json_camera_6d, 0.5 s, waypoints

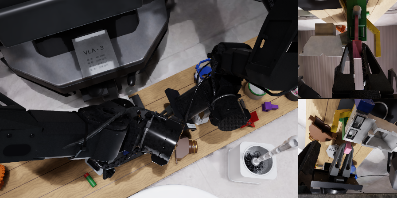R -31 73 622, 8 25 97, -75 -62 22, 100. L 23 60 683, -74 52 43, 38 85 -37, 11. Camera 912, 0 -35 -94
{"right": {"position": [-0.031, 0.073, 0.622], "rotation": [-0.652, 0.746, -0.138, -0.755, -0.619, 0.217], "gripper": 0.100}, "left": {"position": [0.023, 0.060, 0.683], "rotation": [0.558, 0.114, 0.822, 0.375, 0.849, -0.372], "gripper": 0.011}}

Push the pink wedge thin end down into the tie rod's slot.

{"right": {"position": [-0.031, 0.073, 0.623], "rotation": [-0.652, 0.746, -0.139, -0.755, -0.619, 0.216], "gripper": 0.101}, "left": {"position": [0.027, 0.063, 0.686], "rotation": [0.552, 0.096, 0.828, 0.384, 0.852, -0.355], "gripper": 0.000}}
